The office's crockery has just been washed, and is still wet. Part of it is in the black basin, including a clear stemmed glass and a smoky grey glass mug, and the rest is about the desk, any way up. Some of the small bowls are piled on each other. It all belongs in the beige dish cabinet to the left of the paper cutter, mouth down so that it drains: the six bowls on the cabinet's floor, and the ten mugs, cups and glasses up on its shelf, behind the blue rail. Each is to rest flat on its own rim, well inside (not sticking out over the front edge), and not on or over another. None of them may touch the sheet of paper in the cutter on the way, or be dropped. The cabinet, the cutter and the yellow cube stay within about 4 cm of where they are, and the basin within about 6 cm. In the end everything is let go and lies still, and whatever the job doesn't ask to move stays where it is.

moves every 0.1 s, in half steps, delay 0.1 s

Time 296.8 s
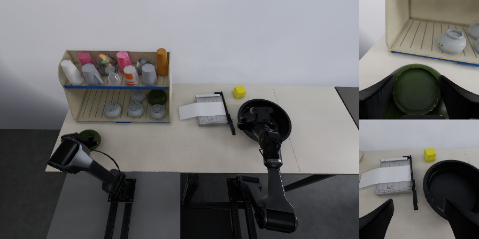C559 R588685364501566576600499499080 L375728364484549586598501518070

L477496582497488498490
L479498582498486496490
L481498580498486496490
L482498581498484496490
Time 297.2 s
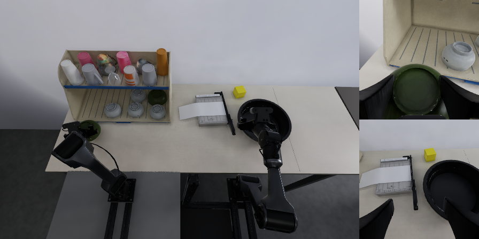C559 R588685364501566576600499499080 L372726379480549585598501522070

L482498581497484498490
L481502583497486498490
L479504582497486498490
L479508579497488498490
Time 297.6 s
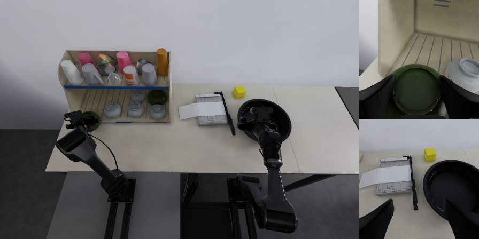C559 R588685364501566576600499499080 L370724393475549584596501528070

L480512577497488498490
L482516571497490498490
L484518565496490499490
L487520558496492499490
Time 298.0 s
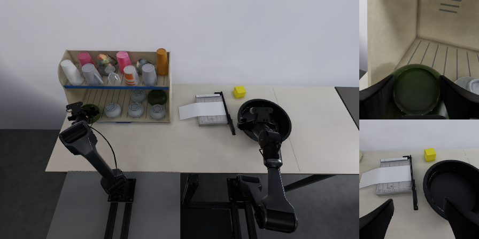C559 R588685364501566576600499499080 L367725406471549583594500533070

L490522550496494499490
L492524541496496499490
L494526535
L496528529
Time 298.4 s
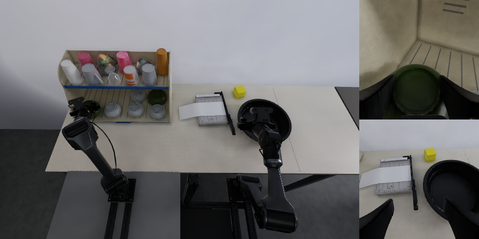C559 R588685364501566576600499499080 L365727415469549582594500535070

L497528525
L500524517496498499490
L499522514
L499520512
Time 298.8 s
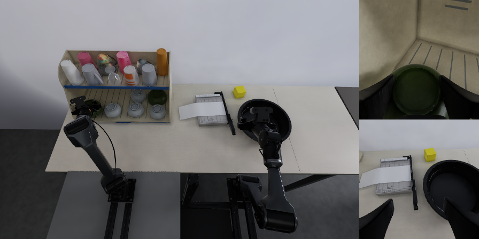C559 R588685364501566576600499499080 L365730418469550581593500536070

L499522512
L501520508
L502520507
L501520506
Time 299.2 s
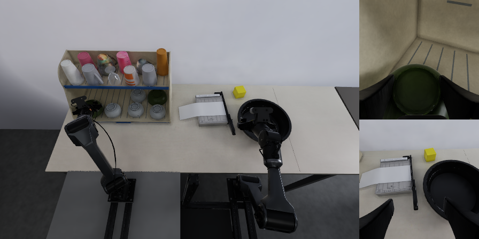C559 R588685364501566576600499499080 L364733420469550581593500536070

L502514504
L502508504
L504504505
L504504505
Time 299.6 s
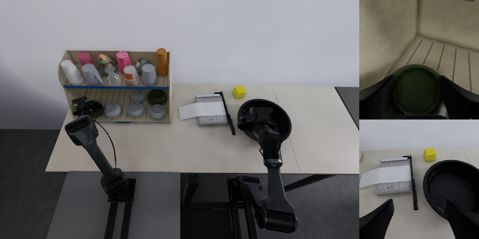C559 R588685364501566576600499499080 L364735420469551580593500537070

L504504505
L502504504
L502504504
L502504501
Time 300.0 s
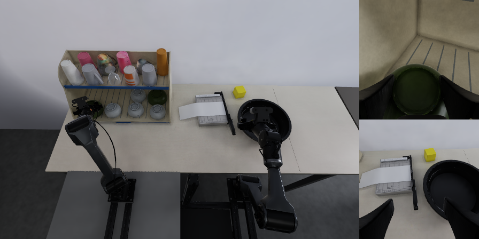C559 R588685364501566576600499499080 L364735420469551580593500536070

hold
hold
hold
L501502498500500500519
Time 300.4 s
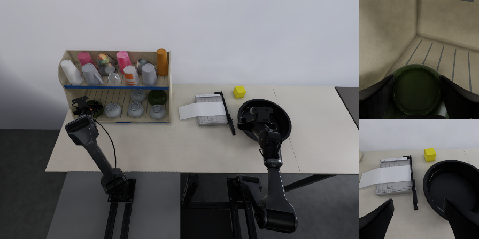C559 R588685364501566576600499499080 L364735421469551580593500536070

L501502498500500500519
L501502498500500500515
hold
hold
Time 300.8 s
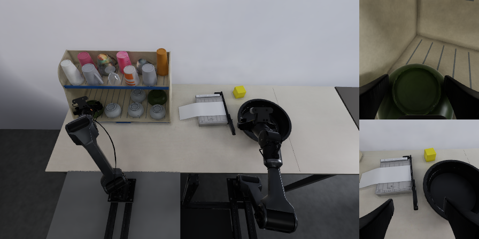C559 R588685364501566576600499499080 L364735421469551580593500536087

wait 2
L505484494
L507466488
L516446482
L524432478499498502500
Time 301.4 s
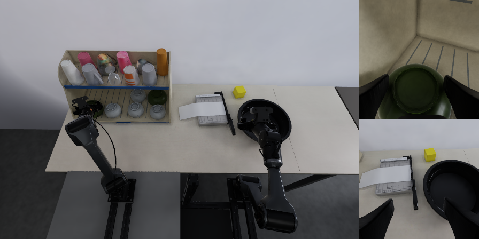C559 R588685364501566576600499499080 L365732420469550580593500536087

L535430473
L543434469495498504500
L545438466496498502493
L547442463494498501493
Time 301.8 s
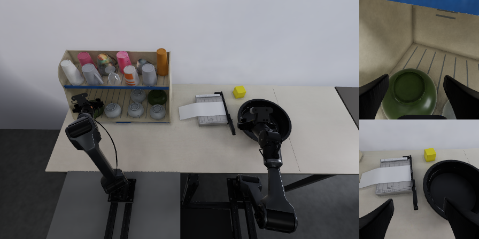C559 R588685364501566576600499499080 L371721416468550580593502536086

L549444461
L550448460494498501500
L551448458
L551450458496500502500
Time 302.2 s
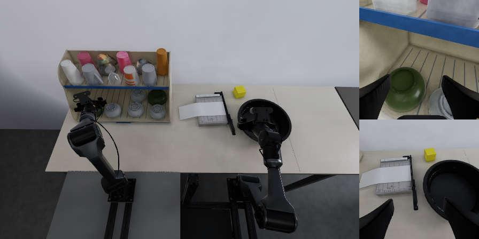C559 R588685364501566576600499499080 L378713411467551580593502536081

L552450456
L552450456497502500500
L552450456497504500500
L552452456
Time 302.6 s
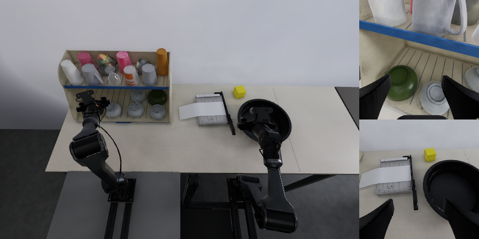C559 R588685364501566576600499499080 L388703405468551580593504535081

L552452456498504499500
L553454455498506499500
L552454454498506499500
L553454452500506497500
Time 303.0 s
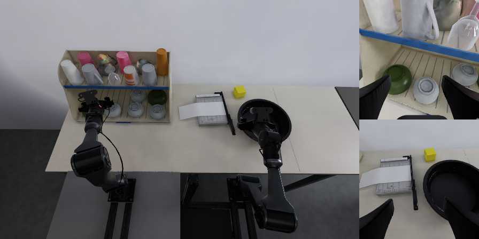C559 R588685364501566576600499499080 L397694398470550581595504532081

L553454452500508497500
L553454452500510497500
L553456452500512497500
L553458452502512497500
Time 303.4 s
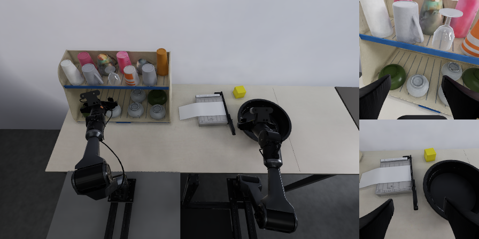C559 R588685364501566576600499499080 L406685391474549583596503528081

L553458452502512497500
L554458450502514497500
L536474465500510497500
L520490480498506499500
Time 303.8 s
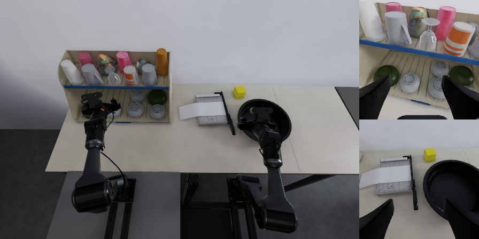C559 R588685364501566576600499499080 L414678385481547586598501521081

L507500490
L502500494
L502500494
L502500494
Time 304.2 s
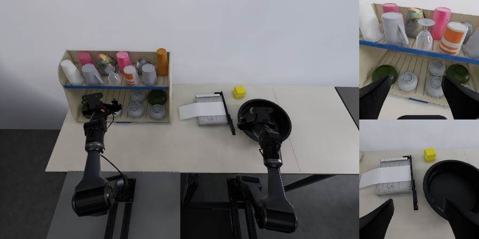C559 R588685364501566576600499499080 L416677383483547587598500520081

L501500496
hold
hold
hold
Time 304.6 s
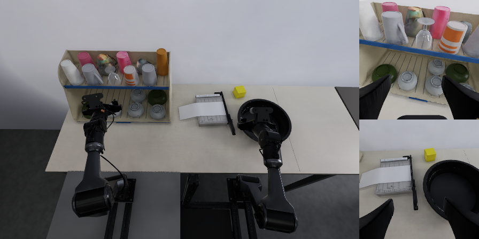C559 R588685364501566576600499499080 L416677383483548586598500519081

hold
hold
hold
hold
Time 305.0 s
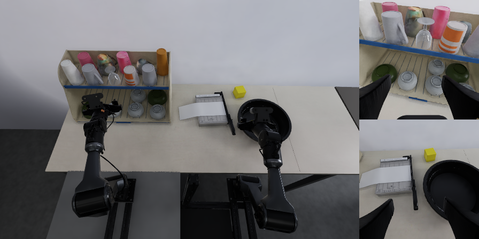C559 R588685364501566576600499499080 L416677383483548586598500519081

hold
hold
hold
hold
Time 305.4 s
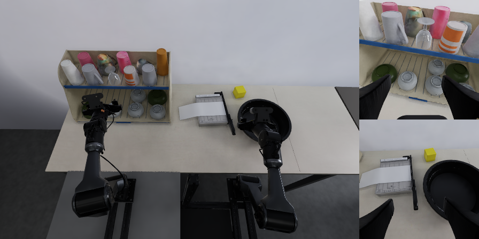C559 R588685364501566576600499499080 L416677383483548586598500519081

hold
hold
hold
hold
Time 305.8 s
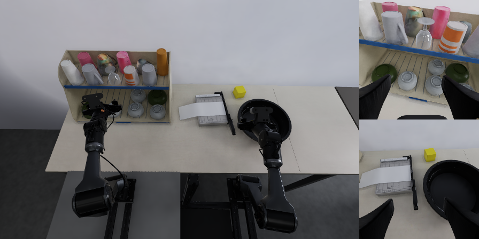C559 R588685364501566576600499499080 L416677383483548586598500519081

done
